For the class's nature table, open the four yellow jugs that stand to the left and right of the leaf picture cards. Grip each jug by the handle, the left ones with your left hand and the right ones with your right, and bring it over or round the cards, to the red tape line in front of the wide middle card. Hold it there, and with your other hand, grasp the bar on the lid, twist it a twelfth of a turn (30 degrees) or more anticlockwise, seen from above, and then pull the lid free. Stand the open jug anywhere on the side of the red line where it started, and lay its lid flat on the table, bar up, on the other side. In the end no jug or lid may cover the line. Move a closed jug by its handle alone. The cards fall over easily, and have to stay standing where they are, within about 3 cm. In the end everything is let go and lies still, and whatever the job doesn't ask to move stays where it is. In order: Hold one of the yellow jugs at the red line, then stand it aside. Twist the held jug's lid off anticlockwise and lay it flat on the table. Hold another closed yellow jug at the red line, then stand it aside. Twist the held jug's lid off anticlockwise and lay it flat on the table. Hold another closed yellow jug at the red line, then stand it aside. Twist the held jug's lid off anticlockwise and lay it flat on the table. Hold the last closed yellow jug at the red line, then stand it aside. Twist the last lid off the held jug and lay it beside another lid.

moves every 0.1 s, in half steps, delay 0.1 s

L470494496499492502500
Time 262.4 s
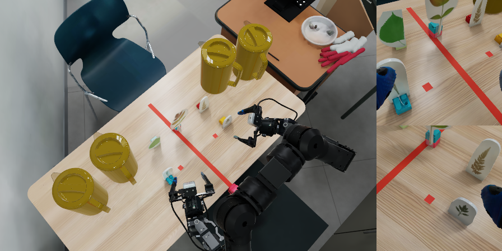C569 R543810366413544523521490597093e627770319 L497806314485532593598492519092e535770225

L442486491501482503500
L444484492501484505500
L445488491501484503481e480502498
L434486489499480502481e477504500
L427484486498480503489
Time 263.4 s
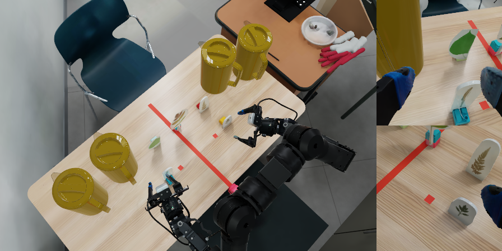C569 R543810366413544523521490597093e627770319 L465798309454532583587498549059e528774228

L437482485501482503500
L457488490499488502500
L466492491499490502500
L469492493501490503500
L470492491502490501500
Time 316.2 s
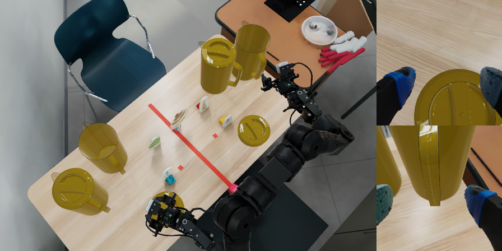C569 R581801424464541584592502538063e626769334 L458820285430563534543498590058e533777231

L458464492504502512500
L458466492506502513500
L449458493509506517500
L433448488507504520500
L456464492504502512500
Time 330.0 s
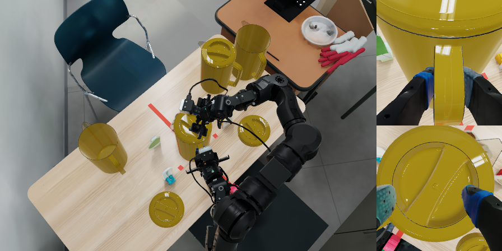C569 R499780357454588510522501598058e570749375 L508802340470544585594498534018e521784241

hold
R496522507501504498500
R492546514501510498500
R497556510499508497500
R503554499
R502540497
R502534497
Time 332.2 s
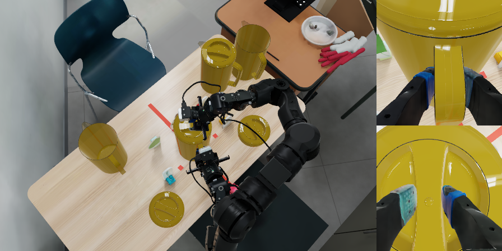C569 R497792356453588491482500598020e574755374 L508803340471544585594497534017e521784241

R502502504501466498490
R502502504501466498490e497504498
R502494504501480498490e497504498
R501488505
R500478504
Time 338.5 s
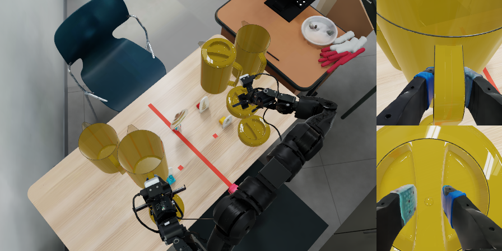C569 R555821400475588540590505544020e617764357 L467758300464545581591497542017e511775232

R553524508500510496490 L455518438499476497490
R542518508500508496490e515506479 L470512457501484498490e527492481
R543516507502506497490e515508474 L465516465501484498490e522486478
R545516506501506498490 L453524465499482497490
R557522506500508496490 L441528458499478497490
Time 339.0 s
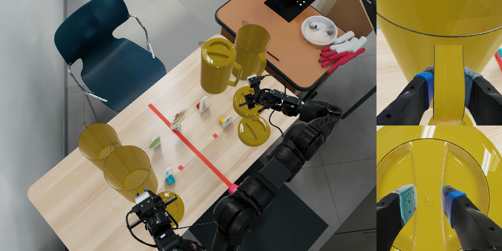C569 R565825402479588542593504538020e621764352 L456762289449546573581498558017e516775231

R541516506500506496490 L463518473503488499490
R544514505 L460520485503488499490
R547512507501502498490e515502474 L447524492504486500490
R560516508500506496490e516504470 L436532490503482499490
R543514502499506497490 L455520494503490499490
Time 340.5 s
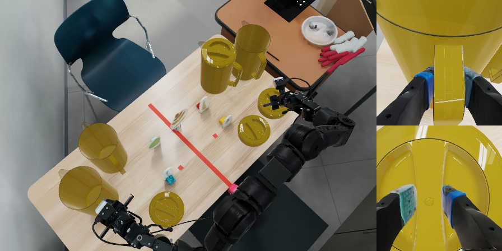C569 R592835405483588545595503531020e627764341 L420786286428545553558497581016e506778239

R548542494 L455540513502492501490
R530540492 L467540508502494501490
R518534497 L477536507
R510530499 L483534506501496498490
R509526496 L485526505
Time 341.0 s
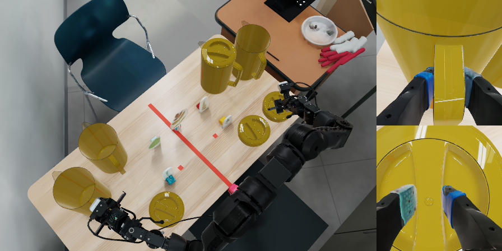C569 R599844404486588545596501529020e626766340 L413798288426545549554497584016e503779243

R507518497 L488512504
R505514499 L493508500
R503512502 L496508500
R503514499 L497510501
R501514498 L497510501
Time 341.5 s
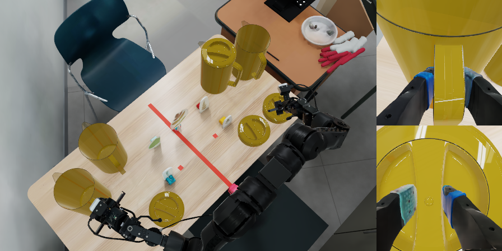C569 R600847404486588545596501529020e625769340 L411802289425545549553497585016e502779245

R503514499 L498512499
R504514498 L498516499
R504510498 L501512498
R502506497498498499524 L501510498499500497540
R501506494498498499524 L502508497499500497540
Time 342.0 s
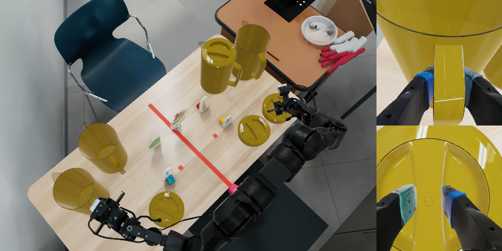C569 R600849405486588546596501529022e624770340 L411802289424543549553497585020e502780246

R503506495498498499520 L502510497499500497540
R503504495 L504512498498500496521
R505504496 L505512496499500495507
R502502497 L504510498
R502502497 L502506497
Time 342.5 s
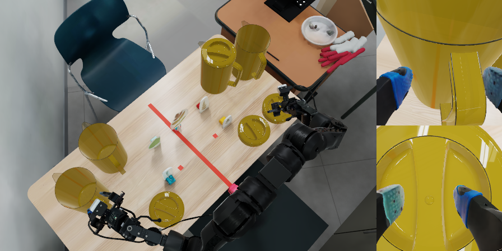C569 R600849404485588545596501529043e624770340 L411803289424543549553496585063e502780246

L501504498
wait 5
R500470500 L524492484
R500440500 L547486468
R500442504 L542484472
R491444507503496502509 L542486476
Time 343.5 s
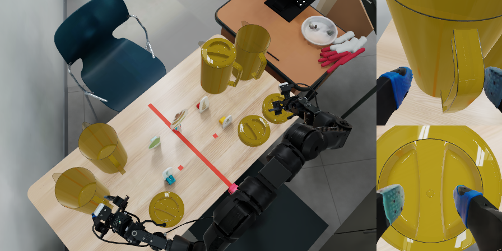C569 R600843404486588545595500530043e627766340 L416802285425544549553496585063e507780242

R484438507503494507509 L549482473
R482424515508492507505 L555482466
R487450511504494505500 L537486478
R478458510505490508506 L514492492
R467450513509486512506e504500489 L503494502
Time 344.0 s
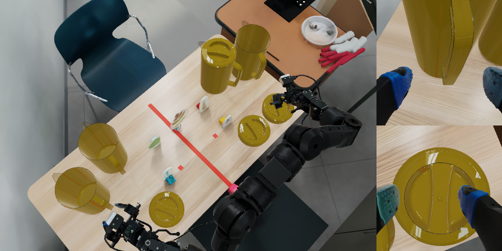C569 R596829406478585547593504535054e631759339 L426800278425544549553496585063e516779235

R459436522514484515500e503502488 L501496503
R455440520515482518500 L501496503
R452444518515480518500
R464460513513484513500
R459460515517484515500
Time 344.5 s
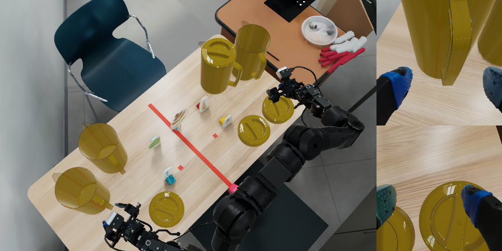C569 R586815411459575552585511551057e631759338 L426799279425544549553496585063e517779235

R450454517520478517500
R464464513516484512500e494514499
R463464515518486513500e493516500
R451458515522482518500
R443454517526476518500
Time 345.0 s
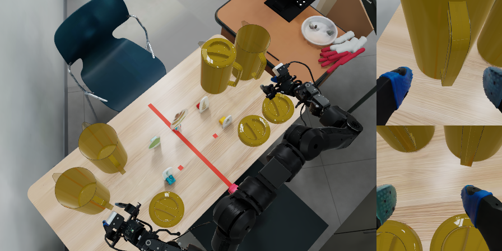C569 R576807413444563554576512564057e630760339 L426799279425544549553496585063e517779235

R447458515526476518500
R468474511517486510500
R474478512514490508500
R471476513515488509500
R471474513515486509500
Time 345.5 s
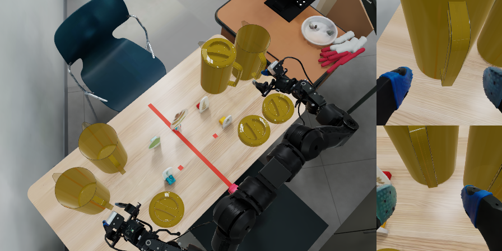C569 R566800416429546554564508577057e628762341 L426799279425544549553496585063e517779235

R480482509510492506500
R485486510509494505500
R485486510509492505500
R487486511509494505500
R488488512509494505500
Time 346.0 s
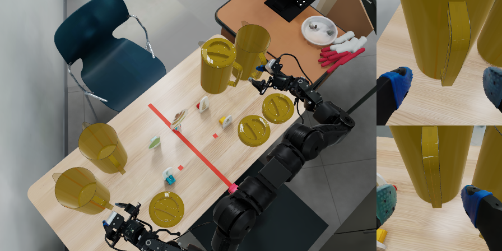C569 R561796418423537552557504582057e627763344 L426799279425544549553496585063e517779235

R488490509507494504500
R489488510507496504500e499486518
R490486508507496504500e500484516
R497494505
hold
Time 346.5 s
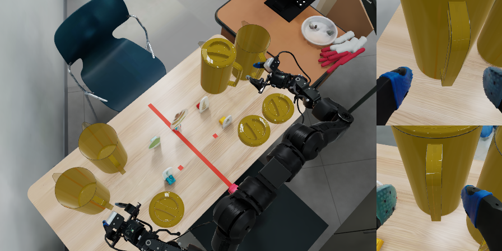C569 R558794419419532550553500585057e626762347 L426799279425544549553496585063e517779235

R500496504
R500496504
R501496503
hold
hold
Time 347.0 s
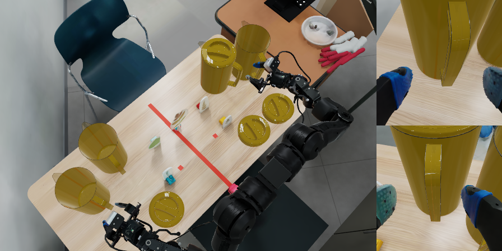C569 R558794419419532550553500585057e625763348 L426799279425544549553496585063e517779235

R480514514498500496500
R460530528494502490500
R450536538494504487500
R446534540493506489500
R453528532492504490500
R460520525493500491500
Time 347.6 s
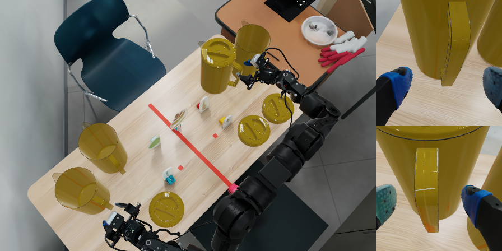C569 R547801427424542549555501584057e616767355 L426799279425544549553496585063e517779235

R470514519495500492500
R473514514496500495500
R484510507497500498460
R493504500498500499460
R498502499498500499460
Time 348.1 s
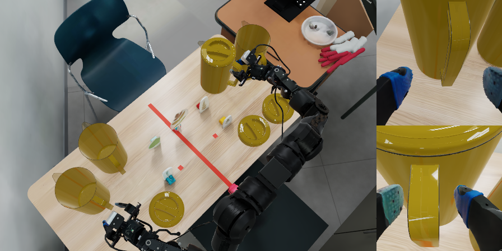C569 R543804430426546549555500584024e609770359 L426799279425544549553496585063e517779235

R498502499500500500475
R498502499500500500486
R497502498500500500486
R497502498500500500486
R498488499501500503490
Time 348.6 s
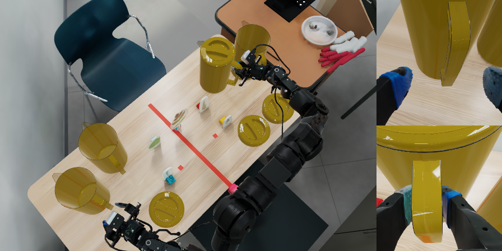C569 R543804430426547549555500583015e609769359 L426799279425544549553496585063e517779235

R498472499502500504490
R498448499507500509490
R500426504508500514490
R498436508509500512490
R497454510508500510490
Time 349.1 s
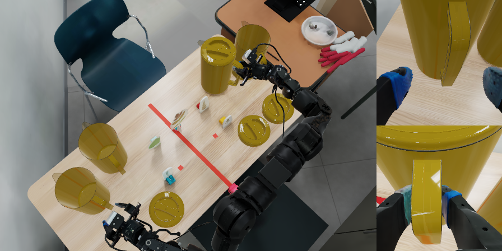C569 R543799429426546548555500584015e612768358 L426799279425544549553496585063e517779235

R497476505505500508490
R496478507505500508490
R495474509505502508490
R495474509505502508490
R494478506505500508490
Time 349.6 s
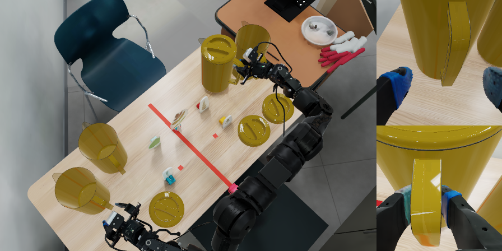C569 R543797429425545549555500584014e612768358 L426799279425544549553496585063e517779235

R497484505504500505490
R500490504
R501494503
hold
hold
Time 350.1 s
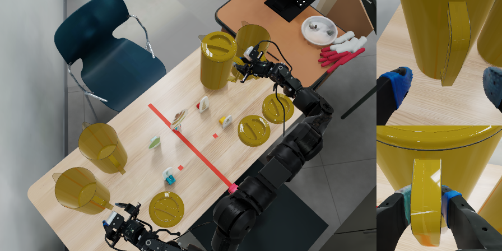C569 R543795430424542550555500583014e613767358 L426799279425544549553496585063e517779235

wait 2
R505474484 L520494517496510500495
R512450468 L541488534494520499495
R512452468 L541488536494522499500
R514460464499496497490 L537486536494522499492
R519460460496494495490 L539486540494524499493
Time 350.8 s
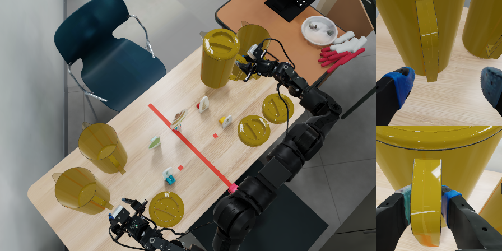C569 R545784424423540550555501584014e619762356 L433797285432547557563498577056e518778233

R518448457499494495490 L542482546493526500500
R512462472 L530490532494518499500
R509470466499494497490 L526490530496518500500
R512468456498492496490 L529490534494520499500
R509452450501488498490 L535488542494522499500
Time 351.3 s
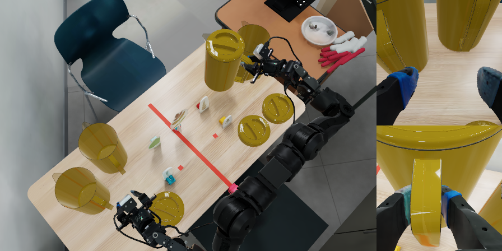C569 R547773417422542546551500586014e625757353 L440794293442549565574500567053e517777232

R506468466500492500490 L523490528496516500500
R500484458498490499490 L523490528497516501500
R495494441497486498490e502526478 L526488534496518500500
R487488427498480499490e500526477 L533486543496522500500
R491488453500488500490 L522488529495516501500
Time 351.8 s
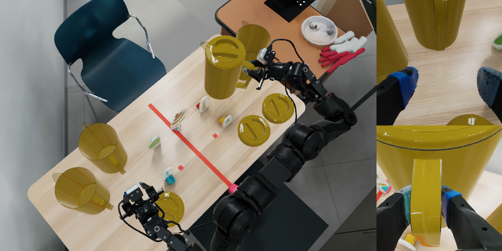C569 R547765404417543536540500592014e626760348 L447792301453553571584501555053e514775231

R490498454500488500490 L521490527496516500500
R486514441497484498490 L527488533496520500500
R481518426495480497490 L530484539495522501500
R486512450497486498490 L521488527497516501500
R485520454498488499490 L521488527497516501500
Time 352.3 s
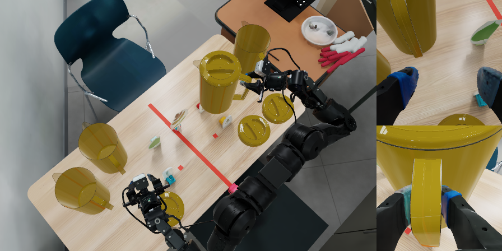C569 R542764390413542524526499597014e627763345 L454790308464555575591503542053e509773232

R483530446496486500490e498518480 L526490530496518500500
R478534428494480499490 L531486537495522501500
R483524450497486498490 L521490527496516502500
R482532456498488499490 L522488525496516502500
R478542452497486501490 L528488528496520500500
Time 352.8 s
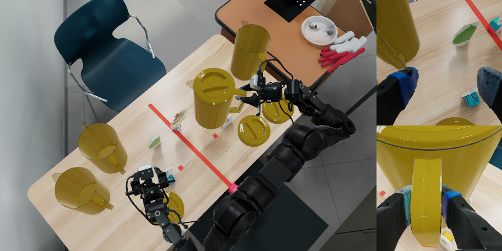C569 R537768377410542513513497599014e626765342 L460788316476558578596503528053e504771233

R472550437494482499490 L533484534496522500500
R480534455496488500490 L522490522495514501500
R480534460496490500490 L523490523495516501500e473482507
R475542457497490501490e497504498 L531488530495522501500
R475548452496488500490e498504499 L531486530495522501500
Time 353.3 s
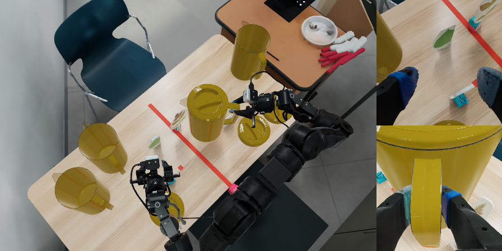C569 R532777367410543503502498600014e626767340 L467785322487561578599503513053e498769235

R477554453496488500490 L533486531495522501500
R476558458497490501490 L534486532495524501500
R479556462496492500490 L531488530496522502500
R483560466494494499490 L533488531497522501500
R486568473495496501490e490516489 L539490532494526499500
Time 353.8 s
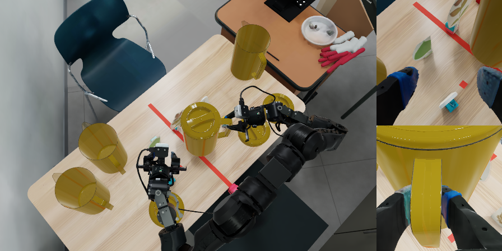C569 R525790357410543494493498600014e623771339 L476782331504564576600504491053e491768243

R491562476496498500490e494508494 L532488528496522500500
R496556484 L535488535495524501500
R498548492 L548490540493530500500
R499536495 L538490534497524501500
R501524491e500496507 L536494533496524502500
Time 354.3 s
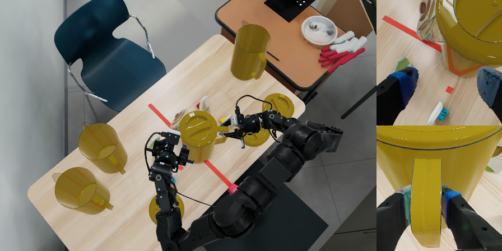C569 R524802355410543494492498600014e622773338 L486780338520568571595503470053e486769254

R498512492e502492513 L547500538492530502500e475480553
R501512491 L542496535496526500500e475474538
R501512494 L532500528495522501500
R502512492 L534502529493522500500
R502514492 L540500531495522501500
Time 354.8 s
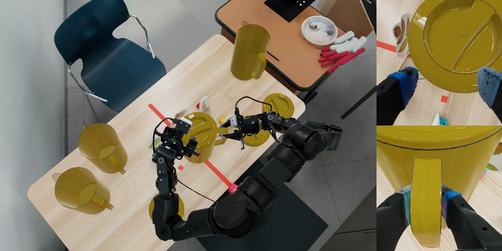C569 R524803354409542493492498600014e622773339 L498779347535571560585502448053e481766266

R502514492 L521502520496514502500e486476524
R502512492e502494508 L516502516497512501500e484472516
R502512492e501494510 L509504512495510501500
R502512492 L511504513495508501500
R502512492 L514502511497508501500
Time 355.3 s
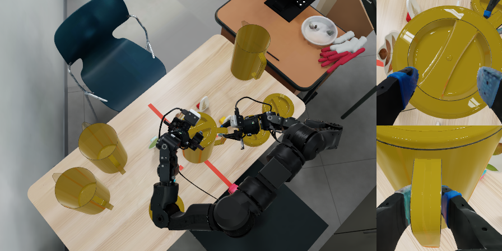C569 R524803354409542493492498600014e622772340 L503779351541574554579501439053e480762273

R503510495 L511502509497506501500e493482512
R503510495 L511502509497506501500e489478510
R503510495 L508502510497506501500
R504508498 L506502510497506501500
R504506498 L505502508
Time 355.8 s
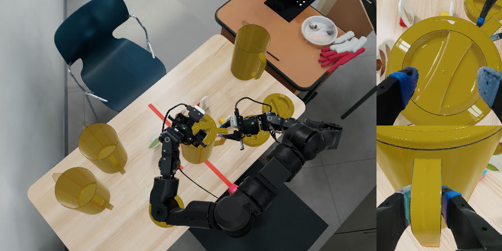C569 R524804354409541493492499600014e622772340 L506780354544574550575501434053e479760276

R502504497
Le495490497
Le495490497
L494500499
L496500500
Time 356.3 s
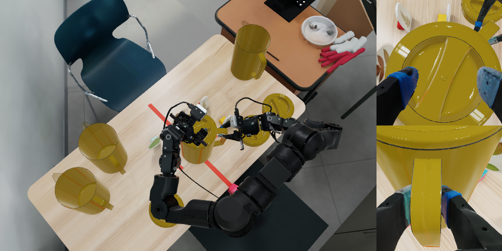C569 R524804354409541493492499600014e622772340 L507780354544575549574501433053e479759278

hold
hold
hold
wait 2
L497524501
L493548503
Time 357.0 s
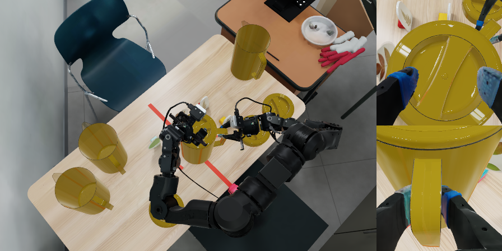C569 R524804354409541493492499600014e622772340 L506780355544574551574501433053e479759277

L497560498
L501552498
L505538499
L503532499
L504518500501502498460
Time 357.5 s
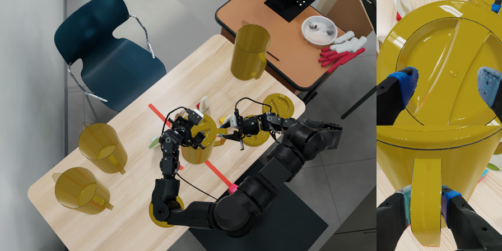C569 R524804354409541493492499600014e622772340 L505791355544574550575501434053e480763276

L503510499500500500460e498496499
L504504498500500500461e496494500
L496502500498498503477
L495502501499498502481
L495502501499498502481
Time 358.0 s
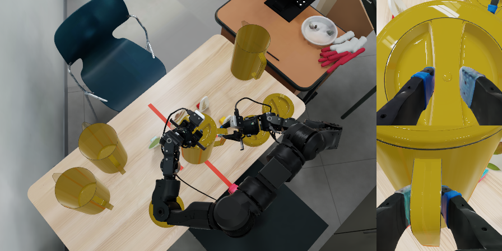C569 R524804354409541493492500600014e622772340 L507792354546574550574500433020e480763275

L496502500499500502481
L495502501499484502490
L495502501499468502490
L493500500501462503490
L493500500501462503490
L493502500501462503490
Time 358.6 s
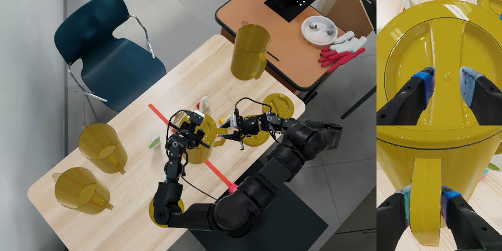C569 R524804354409541493492499600014e622772340 L506792355533574559588499452020e481765273

L491502499501462503490
L491502499499462502490
L491502499499462502490
L491502499499460502490
L491502499502460501490
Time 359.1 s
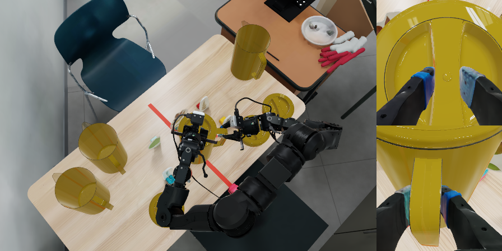C569 R524804354409541493492499600014e622772340 L506792355514575565598499479020e482767271

L493494500502476501490
L493488500501492503490
L495478501
L493468503
R501500505 L494456506
